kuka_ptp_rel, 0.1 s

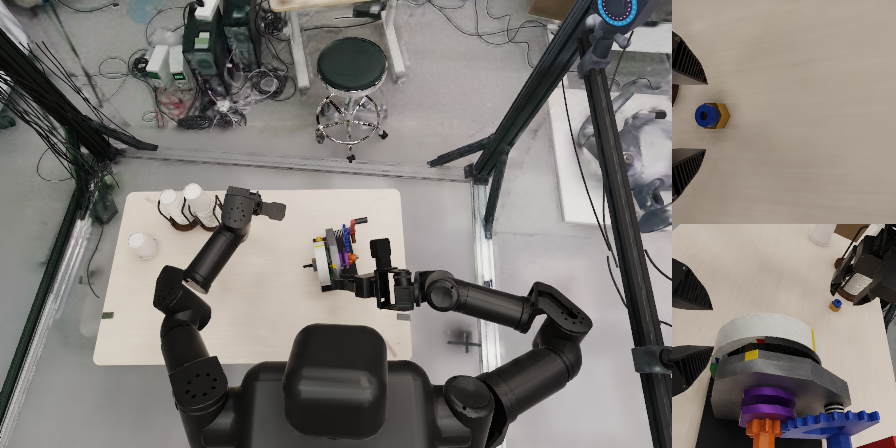R joints 124 -118 -100 -134 -122 19 -33, 326 -8 175, 27 67 -69, 33 -73 -59, 29. L joints -54 32 -60 -65 -45 24 -85, 554 314 40, 4 23 -97, -100 8 -2, 51. Camera 48 -5 1288, 38 0 -93, 0 -100 -1

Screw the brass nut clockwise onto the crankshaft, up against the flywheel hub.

R: GRIP(28.8)
L: PTP_REL {A1 -0.12, A2 -0.19, A3 -0.09, A4 0.30, A5 -0.15, A6 0.17, A7 -0.01}
L: GRIP(50.3)
